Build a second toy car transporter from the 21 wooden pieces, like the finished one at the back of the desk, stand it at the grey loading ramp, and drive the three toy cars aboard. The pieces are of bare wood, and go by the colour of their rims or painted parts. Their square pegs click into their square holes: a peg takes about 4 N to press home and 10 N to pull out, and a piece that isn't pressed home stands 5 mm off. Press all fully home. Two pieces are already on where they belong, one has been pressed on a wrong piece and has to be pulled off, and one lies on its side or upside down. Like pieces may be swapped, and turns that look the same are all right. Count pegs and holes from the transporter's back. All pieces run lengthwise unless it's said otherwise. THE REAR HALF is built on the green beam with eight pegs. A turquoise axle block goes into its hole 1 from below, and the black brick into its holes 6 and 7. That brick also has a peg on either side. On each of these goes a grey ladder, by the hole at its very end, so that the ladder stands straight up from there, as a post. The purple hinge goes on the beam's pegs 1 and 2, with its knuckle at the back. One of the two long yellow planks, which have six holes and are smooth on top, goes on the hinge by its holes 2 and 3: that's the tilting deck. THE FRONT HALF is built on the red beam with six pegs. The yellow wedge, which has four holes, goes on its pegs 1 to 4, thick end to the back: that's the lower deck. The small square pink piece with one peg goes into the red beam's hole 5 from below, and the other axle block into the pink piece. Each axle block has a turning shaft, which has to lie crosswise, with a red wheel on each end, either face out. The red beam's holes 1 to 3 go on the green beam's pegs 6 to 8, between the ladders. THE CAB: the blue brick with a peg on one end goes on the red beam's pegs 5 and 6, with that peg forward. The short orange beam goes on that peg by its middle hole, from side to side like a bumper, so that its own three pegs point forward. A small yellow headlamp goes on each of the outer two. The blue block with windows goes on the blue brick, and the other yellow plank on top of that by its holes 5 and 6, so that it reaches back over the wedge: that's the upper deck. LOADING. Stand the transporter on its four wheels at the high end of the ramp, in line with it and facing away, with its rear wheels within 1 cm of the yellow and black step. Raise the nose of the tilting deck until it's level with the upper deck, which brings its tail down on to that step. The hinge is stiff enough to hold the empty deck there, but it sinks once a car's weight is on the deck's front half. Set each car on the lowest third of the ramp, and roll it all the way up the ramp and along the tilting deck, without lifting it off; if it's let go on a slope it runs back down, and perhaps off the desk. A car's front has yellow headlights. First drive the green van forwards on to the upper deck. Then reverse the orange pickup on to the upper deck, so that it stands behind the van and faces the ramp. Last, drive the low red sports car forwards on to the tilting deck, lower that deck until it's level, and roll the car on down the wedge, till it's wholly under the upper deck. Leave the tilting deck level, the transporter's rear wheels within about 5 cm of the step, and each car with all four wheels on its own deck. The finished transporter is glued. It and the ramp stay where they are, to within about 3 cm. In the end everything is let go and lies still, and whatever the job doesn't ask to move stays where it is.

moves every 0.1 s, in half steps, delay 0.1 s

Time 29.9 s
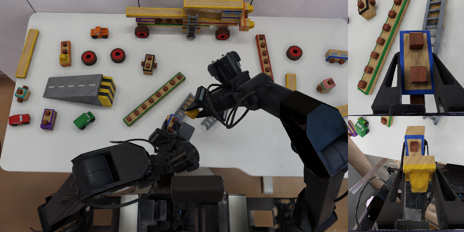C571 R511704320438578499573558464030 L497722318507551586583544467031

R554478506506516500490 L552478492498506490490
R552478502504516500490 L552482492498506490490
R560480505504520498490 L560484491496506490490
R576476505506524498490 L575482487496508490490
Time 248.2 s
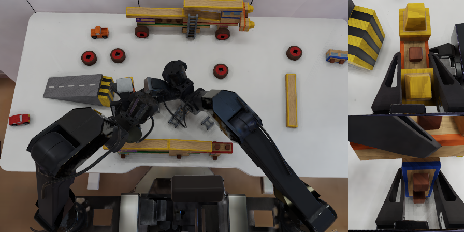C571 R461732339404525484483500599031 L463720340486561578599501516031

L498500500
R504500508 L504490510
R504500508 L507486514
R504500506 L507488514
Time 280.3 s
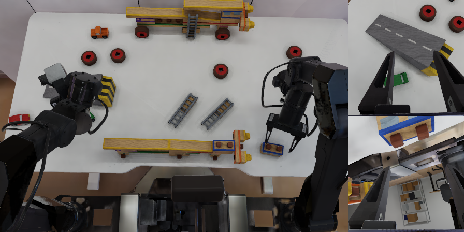C571 R575720299491582443588481457065 L428691333466565568588495548047

R500486502515526479493
R502488502515526479500
R500490500517528481500
R500490500517528483500
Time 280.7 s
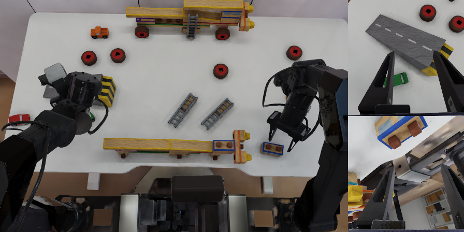C571 R575718300494588453574473438056 L428691333466565568588495548047

R502490500517528483500
R502492502517530483500
R500494502517530485500
R500496502517530487500
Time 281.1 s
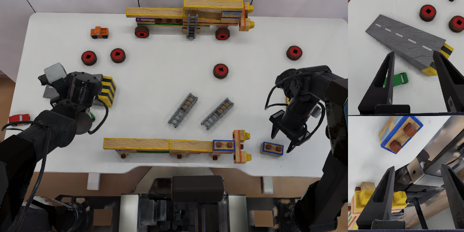C571 R575716300496593465554472421056 L428691333466565568588495548047

R500496500517532487500
R500496500517532489500
R500498500516530491500
R502500500516532491500
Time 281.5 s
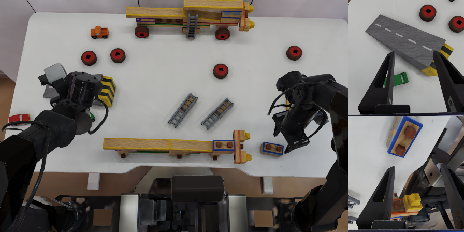C571 R575715300497597476531478408056 L428691333466565568588495548047

R502500500516532491500
R500500500516532493500
R500502502516532495500
R500506500516532495500
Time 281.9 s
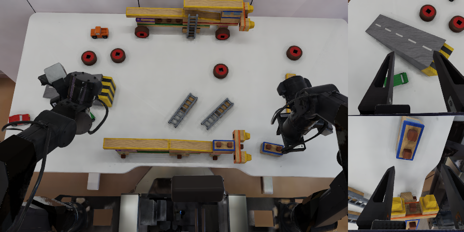C571 R575716301499599487506487401056 L428691333466565568588495548047

R500506500518534497500
R500510498512522499500
R502512498508510498500
R502516500504508498500
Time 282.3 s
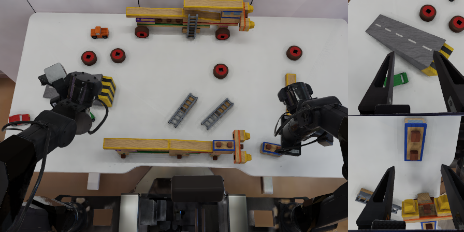C571 R575717301499600498487497401056 L428691333466565568588495548047

R500518500502508500500
R500518500504508500500
R500512498
R502506496
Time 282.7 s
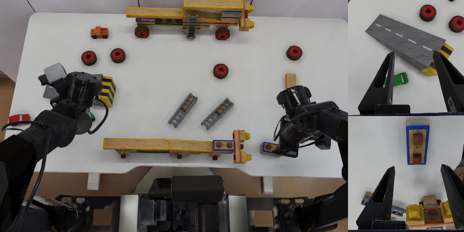C571 R575720301499600500481500402056 L428691333466565568588495548047

hold
hold
hold
R500526502
R500550502
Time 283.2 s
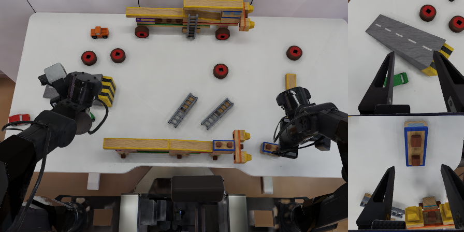C571 R575721301499600501481501402056 L428691333466565568588495548047

R500542494
R500538492
R500536498498500498500
R500538496
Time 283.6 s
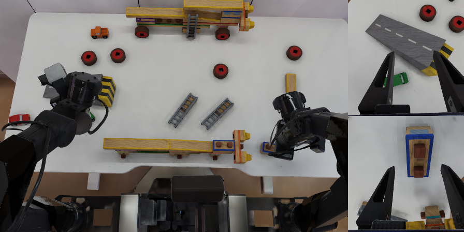C571 R575728301499600502481501402056 L428691333466565568588495548047

R500532494
R500524498
R500520498
R500518498
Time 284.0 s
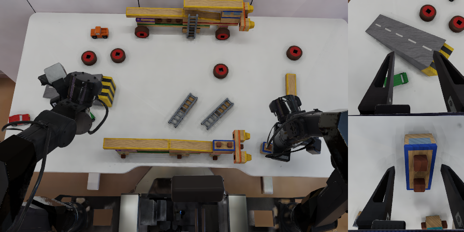C571 R575733301500600501481501402056 L428691333466565568588495548047

R500518496
R500514498
R500514498
R500514498
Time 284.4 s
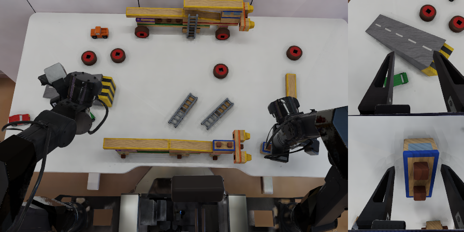C571 R575736301500600501481500402056 L428691333466565568588495548047

R500510496498500500460
R500504498498500500460
R500502500500500500460
R500502500500500500470
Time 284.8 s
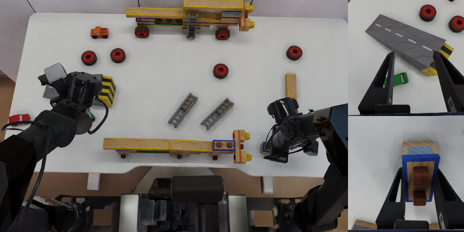C571 R575738301500600500481500402031 L428691333466565568588495548047

R500502500500500500470
R500502500498500500470
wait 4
R498470498
R496438500
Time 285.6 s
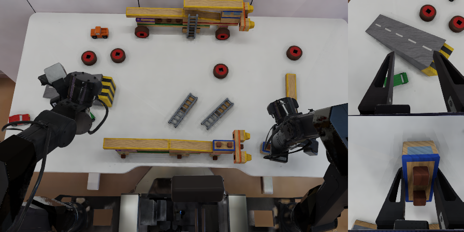C571 R575737300500600499481499402031 L428691333466565568588495548047

R474406505506496500490
R451390512510494502490
R434388507508490502490
R428392507508488502490
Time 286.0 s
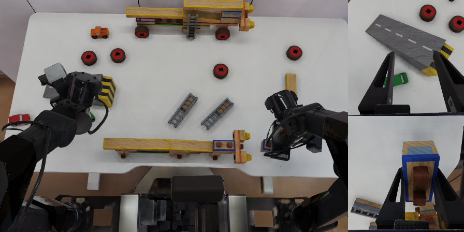C571 R570722299501600497482497402031 L428691333466565568588495548047

R420398504506486502490
R418402504506486502490
R408412502506486504490
R402422500506484504490
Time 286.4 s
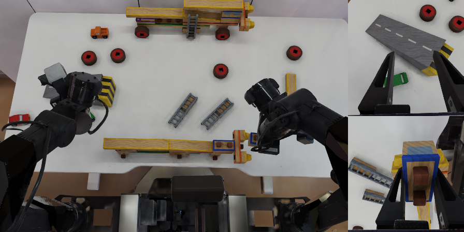C571 R556703300501600499488499401031 L428691333466565568588495548047

R414448498504486502490
R432468499504488502490
R452480498502492500490
R462484498502494502490
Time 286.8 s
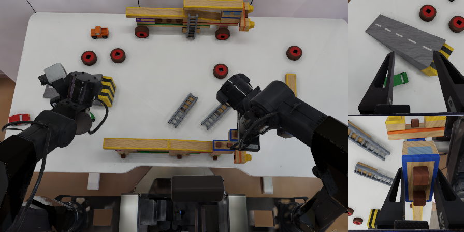C571 R541695300500600500496500400031 L428691333466565568588495548047

R470486499
R480496499
R488506499
R492510498502498500490
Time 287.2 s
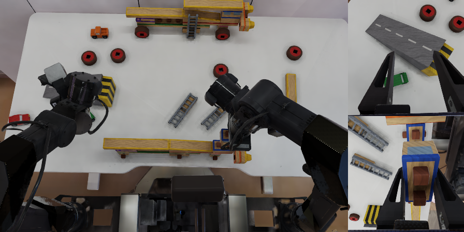C571 R536694300499600500497500400031 L428691333466565568588495548047

R494510496
R494510496
R494510498
R496506498
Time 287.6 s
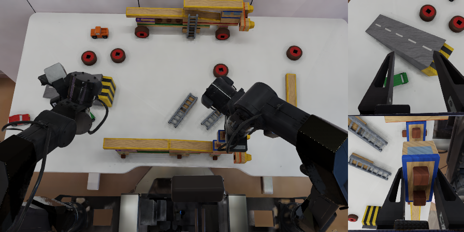C571 R534697300499600501498501400031 L428691333466565568588495548047

hold
hold
R500496498
R500496498
R500496500
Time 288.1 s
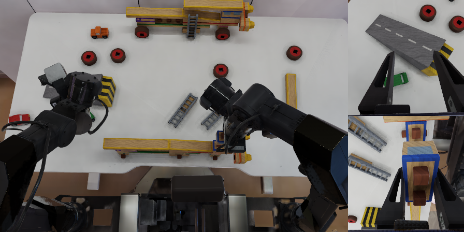C571 R534698299500600500498500400031 L428691333466565568588495548047

R500496500
hold
R500516500
R502534500
R504546498
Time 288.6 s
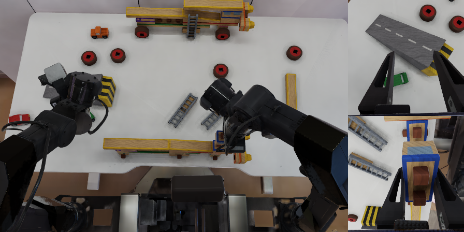C571 R534699300499600502498502400031 L428691333466565568588495548047

R506544498
R504538498
R504522498
R502520500
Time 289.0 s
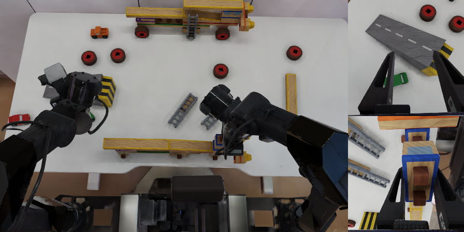C571 R534706299499600502498502400031 L428691333466565568588495548047

R502520502
R502522500
R502516500
R502514500
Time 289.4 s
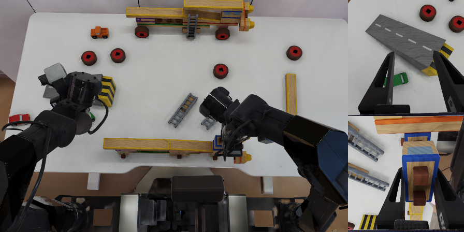C571 R534709299499600502498502400031 L428691333466565568588495548047

R502514500
R502516500
R502516500
R502512500
